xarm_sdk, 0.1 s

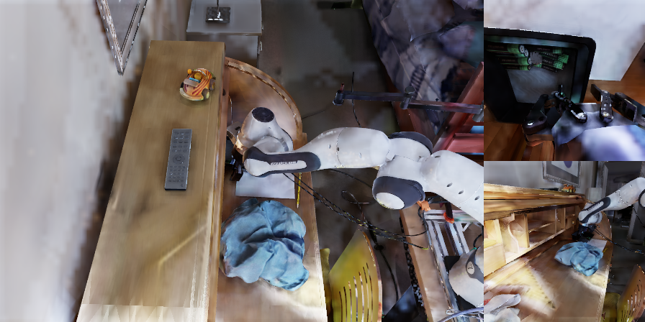R 739 -421 20, 28 -7 -96, 0 100 -7, 66. Camera 701 466 1209, 0 -62 -79, -100 -2 1
arm.set_servo_cartesian([738.7, -421.5, 20.1, -175.6, 16.4, -178.7])
arm.set_gripper_position(662)

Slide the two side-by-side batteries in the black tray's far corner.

arm.set_servo_cartesian([724.3, -424.4, 23.9, -174.4, 15.4, -179.3])
arm.set_gripper_position(668)
